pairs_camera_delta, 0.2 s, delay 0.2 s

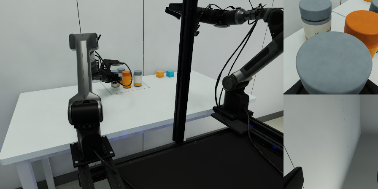R 116 -349 811, -98 -16 -9, 4 28 -96, 84. L -157 -86 1161, 39 13 91, 90 16 -41, 50. Camera 446, 0 -92 -40

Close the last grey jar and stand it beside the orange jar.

R: position x=+0 y=+0 z=+0 grip=+1 | L: position x=+0 y=+10 z=+13 rotation rx=+0.1 ry=-0.2 rz=+0.5 grip=-6
